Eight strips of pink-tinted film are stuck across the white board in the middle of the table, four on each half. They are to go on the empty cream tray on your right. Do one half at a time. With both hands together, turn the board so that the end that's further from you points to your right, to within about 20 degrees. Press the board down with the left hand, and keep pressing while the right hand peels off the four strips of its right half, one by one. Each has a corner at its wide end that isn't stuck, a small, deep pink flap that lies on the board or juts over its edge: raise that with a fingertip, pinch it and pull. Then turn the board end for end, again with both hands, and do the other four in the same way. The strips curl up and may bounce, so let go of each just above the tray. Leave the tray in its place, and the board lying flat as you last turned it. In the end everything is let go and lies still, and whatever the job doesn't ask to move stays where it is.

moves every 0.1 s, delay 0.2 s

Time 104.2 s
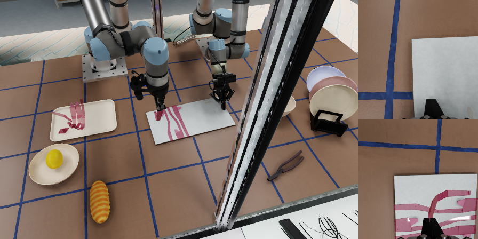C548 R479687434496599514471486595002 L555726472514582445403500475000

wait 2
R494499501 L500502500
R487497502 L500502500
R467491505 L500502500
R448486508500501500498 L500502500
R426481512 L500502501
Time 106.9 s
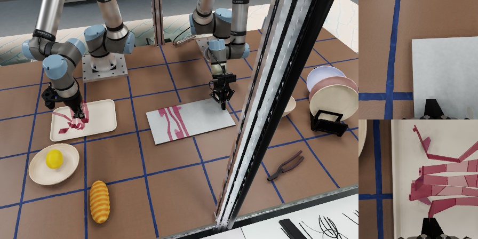C548 R391711442497599513475487596002 L555726472514582444403500475000

R500507498 L500502501
R500504499 L500502501
R500502500 L500502501
L500502501
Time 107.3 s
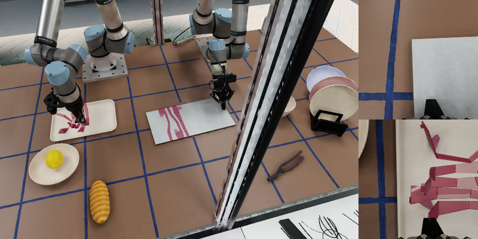C548 R391714442497599513475487596002 L555726472514582444403500475000

L500502501
L500502501
L500502501
L500502501
R500499500500500501534 L500502501
R500499500500500501534 L500502501
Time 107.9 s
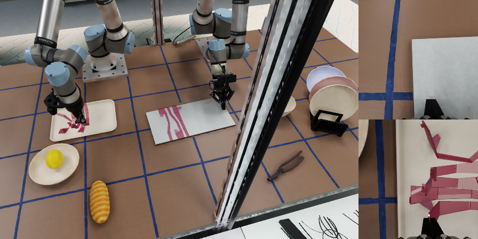C548 R391715442497599513475487596002 L555726472514582444403500475000

R500497500500500500534 L500502501
R500495500500500500534 L500502501
R500488499500500500520 L500502501
R499481499 L500502501
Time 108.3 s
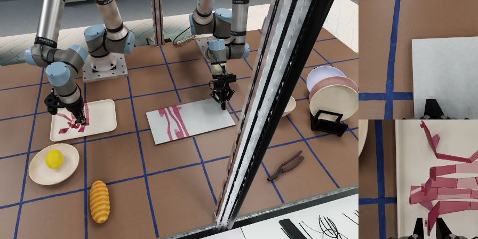C548 R391715442497599514475486596032 L555726472514582444403500475000

R506462500 L500502501
R512446502 L500502501
R538446509500501500500 L500502501
R563450516 L500502501
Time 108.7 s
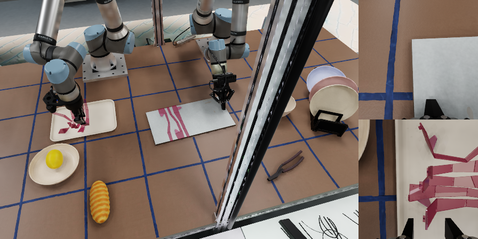C548 R392709442497599514475486596036 L555726472514582444403500475000

R585467522500503500500 L500502501
R601481526500505500500 L500502501
R609493529500506500500 L500502501
R613500530500508500500 L500502501
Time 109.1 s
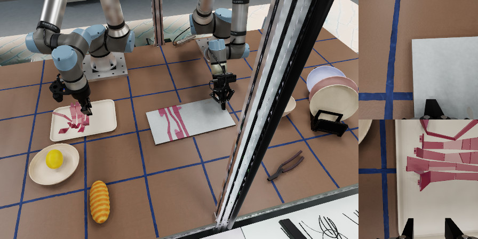C548 R407698446497599514477486596036 L555726472514582444403500475000

R615504531500508499500 L500502501
R616506531500508499500 L500502501
R617507531500509499500 L500502501
R617508531500509500500 L500502501
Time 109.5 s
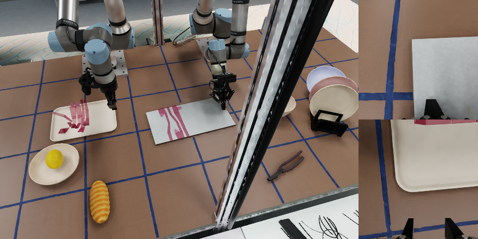C548 R434698453497599514483486597036 L555726472514582444403500475000

R613519530500509500500 L500502501
R609531529500509500500 L500502501
R585549523500508500500 L500502501
R563564517499507500500 L500502501
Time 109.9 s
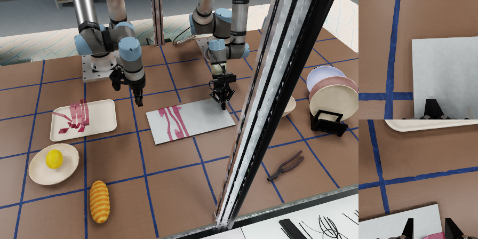C548 R462701460498599514490486598036 L555726472514582444403500475000

R539561511499505500500 L500502501
R522554507500503500500 L500502501
R511537504 L500502501
R505523502 L500502501
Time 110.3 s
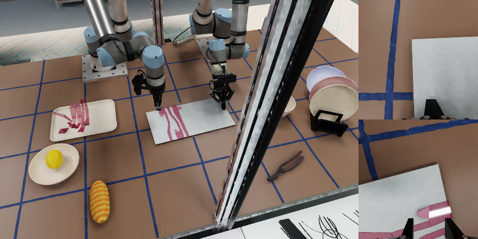C548 R476713463499599514495486599036 L555726472514582444403500475000

R503513501 L500502501
R502506500 L500502501
R501503500 L500502501
L500502501
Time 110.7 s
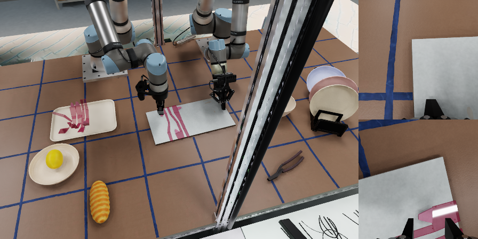C548 R478721464499599514496486599036 L555726472514582444403500475000

L500502501
R500498500 L500502501
R500498500 L500502501
R499498500 L500502501
R499498500 L500502501
R500498499 L500502501
L500502501
L500502501
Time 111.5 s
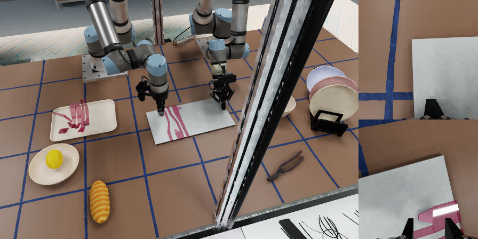C548 R478721464499599514496486599036 L555726472514582444403500475000

L500502501
L500502501
L500502501
L500502501
L500502501
R501506501 L500502501
R502512502 L500502501
R502517503 L500502501
R502521505 L500502501
R502519506 L500502501
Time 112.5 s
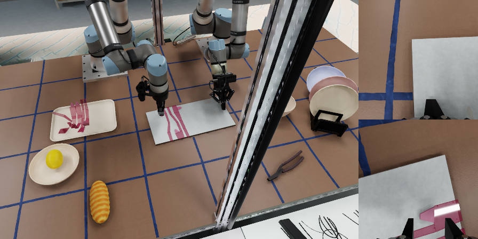C548 R478722464499599514496486599036 L555726472514582444403500475000

R501515506 L500502501
R501511506 L500502501
R500507507 L500502501
R500504507 L500502501
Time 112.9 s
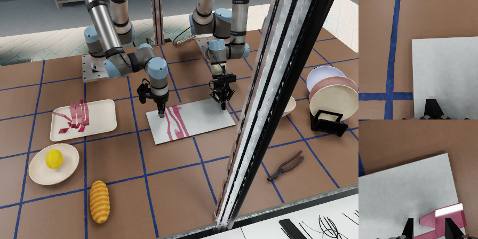C548 R478726464499599514496486599036 L555726472514582444403500475000

R500502507 L500502501
R500500506 L500502501
R501497505 L500502501
R501495505 L500502501
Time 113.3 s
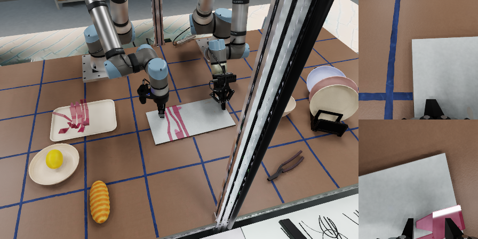C548 R478727466499599514496486599036 L555726472514582444403500475000

R501493505 L500502501
R500493506 L500502501
R500493507 L500502501
R500493508 L500502501
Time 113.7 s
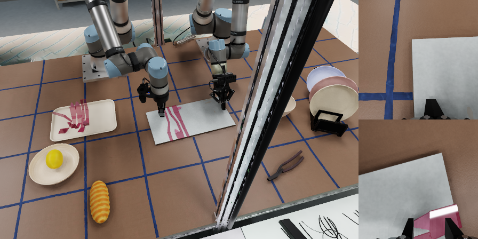C548 R478726466499599514496486599036 L555726472514582444403500475000

R500494509 L500502501
R500495509 L500502501
R500497509 L500502501
R501499504 L500502501
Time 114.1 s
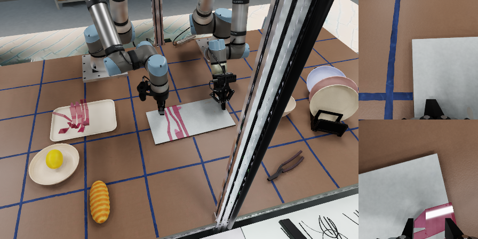C548 R478724468499599514496486599036 L555726472514582444403500475000

R501502499 L500502501
R501504494 L500502501
R502506490 L500502501
R501506491 L500502501
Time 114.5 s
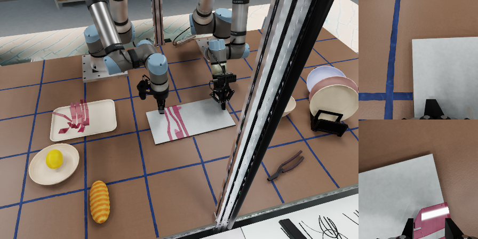C548 R478724468499599514496486599036 L555726472514582444403500475000

R501505493 L500502501
R500503496 L500502501
R500502498 L500502501
L500502501
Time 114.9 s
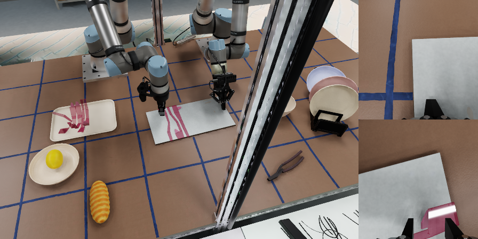C548 R478725467499599514496486599036 L555726472514582444403500475000

L500502501
L500502501
L500502501
L500502501
L500502501
R500500501500500499464 L500502501
R500499501500500499464 L500502501
R500499501500500500464 L500502501
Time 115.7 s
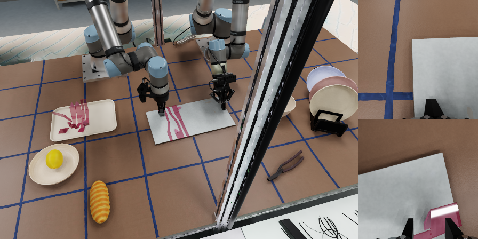C548 R478726466499599514496486599036 L555726472514582444403500475000

L500502501
R500498500499500500479 L500502501
R500499500499500500495 L500502501
R500497500 L500502501
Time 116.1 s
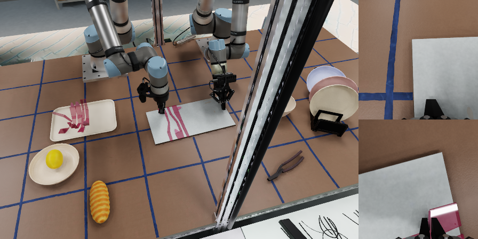C548 R478726466500599514496486599002 L555726472514582444403500475000

R500495500 L500502501
R500491498 L500502501
R501488497 L500502501
R502477494 L500502501
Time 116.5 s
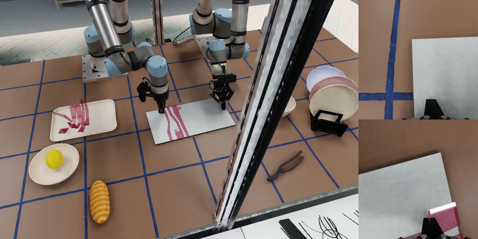C548 R478725466500599513496487599002 L555726472514582444403500475000

R503467490 L500502501
R505454486 L500502501
R506444482 L500503502
R506442481 L499503502
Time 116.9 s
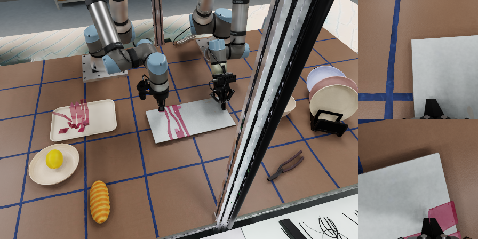C548 R479719465499599514496486599002 L555726472514582444403499475000

R506442481 L499504503
R504452484 L499505503
R503462488 L499506503
R502476492 L499506503
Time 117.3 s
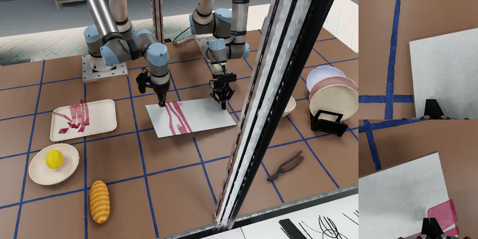C548 R480705461500599513496487599002 L555725471514581444403499475000

R501486495 L500502501
R500492497 L500502501
R500496498 L500502501
R500498499 L500502501
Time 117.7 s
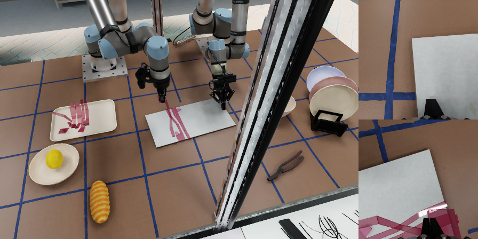C548 R481700459500599513496487599002 L555726472514582444403500475000

L500502501
L500502501
L500502501
L500502501
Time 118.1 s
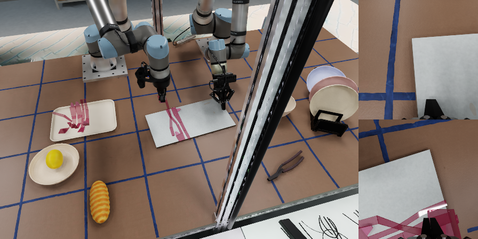C548 R481699459500599513496487599002 L555726472514582444403500475000

L500502501
L500502501
R492499501 L500502501
R485497501 L500502501
R463491504501501500498 L500502501
R444485506 L500502501
R420480509500502500498 L500502501
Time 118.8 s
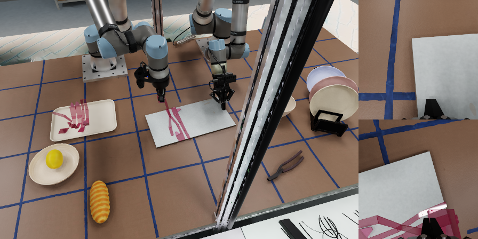C548 R479699459500599513496487599002 L555726472514582444403500475000

R402478511500503500498 L500502501
R389478512500503500498 L500502501
R381480514500503500498 L500502501
R377484515 L500502501
